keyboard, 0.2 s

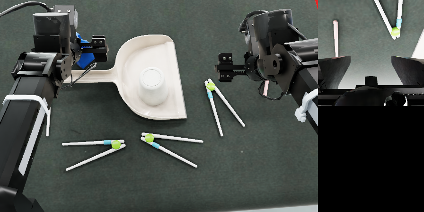R 197 624 310, -6 92 40, -100 -6 -2, 77. L -200 644 389, 0 75 66, -100 0 -1, 84. Camera 707, 0 94 33, 100 0 0

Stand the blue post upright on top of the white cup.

R> d24 f10 w5 k2 e4
